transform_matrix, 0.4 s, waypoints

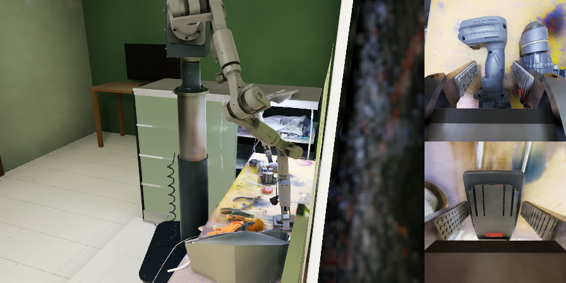R 415 -386 16, 11 1 -99, 6 100 1, 81. L 409 197 38, 30 -1 -95, -2 -100 0, 59. Base. Camera 203 -1498 757, -7 94 -34, 100 7 0
right matrix: -0.992 0.059 0.112 0.415 0.060 0.998 0.008 -0.386 -0.111 0.015 -0.994 0.016; gripper: 0.081
left matrix: 0.954 -0.022 0.298 0.409 -0.019 -1.000 -0.011 0.197 0.298 0.005 -0.954 0.038; gripper: 0.059
base: 0.000 0.000 0.000

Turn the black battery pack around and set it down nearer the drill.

right matrix: -0.992 0.058 0.113 0.414 0.059 0.998 0.009 -0.386 -0.112 0.015 -0.994 0.016
left matrix: 0.956 -0.022 0.294 0.407 -0.019 -1.000 -0.011 0.195 0.294 0.005 -0.956 0.031
